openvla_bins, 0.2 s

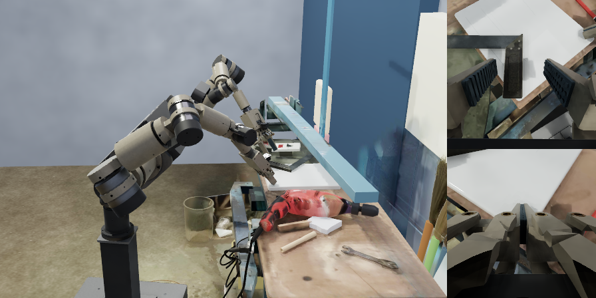R 183 118 1859, 52 59 62, 59 28 -76, 0. L 191 7 2010, 50 86 -7, -59 28 -76, 57. Base. Camera 782, 0 -94 -34

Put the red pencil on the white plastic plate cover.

128 128 128 128 128 128 0 124 125 128 128 128 128 194 128 128 128
